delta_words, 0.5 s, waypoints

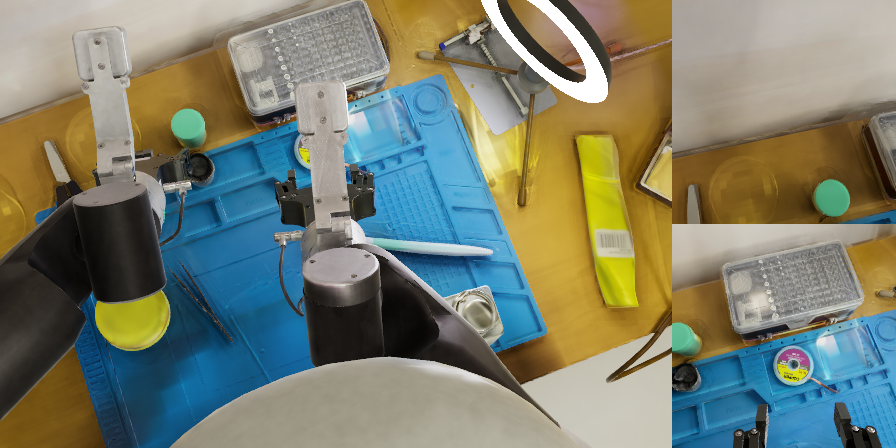R -12 1015 302, -7 76 64, 100 0 10, 54. L -191 1040 331, -9 84 54, 99 0 16, 0. Camera 1107, 0 97 25, 100 0 0

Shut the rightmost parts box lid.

R right 0 close 1 L right 11 down 37 near 29 tipaway 0
